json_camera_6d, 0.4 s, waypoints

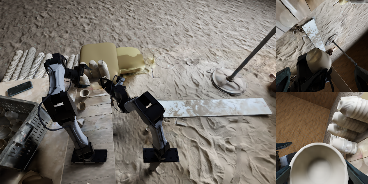R -220 -67 951, -68 -62 40, 21 35 91, 67. L -304 -89 906, 60 10 79, 15 -99 0, 97. Camera 1427, 2 -57 -82
{"right": {"position": [-0.220, -0.067, 0.951], "rotation": [0.706, -0.700, 0.105, 0.212, 0.351, 0.912], "gripper": 0.067}, "left": {"position": [-0.304, -0.089, 0.906], "rotation": [-0.783, -0.119, 0.611, 0.152, -0.988, 0.003], "gripper": 0.097}}

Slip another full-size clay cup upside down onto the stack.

{"right": {"position": [-0.216, -0.080, 0.933], "rotation": [0.749, -0.656, 0.100, 0.147, 0.311, 0.939], "gripper": 0.064}, "left": {"position": [-0.275, -0.083, 0.887], "rotation": [-0.666, 0.166, 0.728, -0.080, -0.985, 0.152], "gripper": 0.097}}
